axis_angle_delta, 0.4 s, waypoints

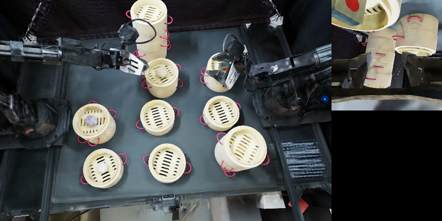R 122 -194 149, 54 67 -52, -82 56 -13, 50. L 165 60 125, 41 -51 -76, 62 76 -18, 37. Camera -290 -3 778, 37 -2 -93, -8 -100 -2

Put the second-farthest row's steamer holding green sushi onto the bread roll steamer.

right position: 2.5 -6.7 1.0; rotation: -0.08 0.51 -0.85 29.9; gripper: 5.0
left position: 1.5 2.2 -3.7; rotation: -0.24 -0.29 -0.93 28.8; gripper: 3.8
